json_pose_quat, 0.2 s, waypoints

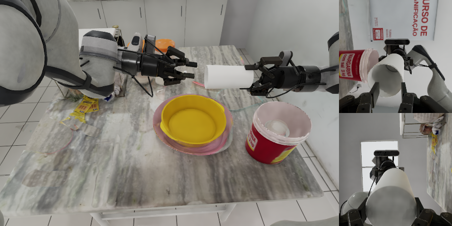R 539 -233 332, 0 100 0, 0 0 -100, 73. L 550 -62 353, -4 -99 -12, 1 -12 99, 40. Camera -4 0 717, 70 2 -72, 2 -100 -1
{"right": {"position": [0.539, -0.233, 0.332], "rotation": [0.706, -0.708, 0.002, 0.001], "gripper": 0.073}, "left": {"position": [0.550, -0.062, 0.353], "rotation": [0.664, 0.747, -0.010, -0.020], "gripper": 0.040}}

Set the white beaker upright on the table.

{"right": {"gripper": 0.033}, "left": {"position": [0.539, -0.069, 0.368], "rotation": [0.696, 0.718, 0.003, -0.002]}}
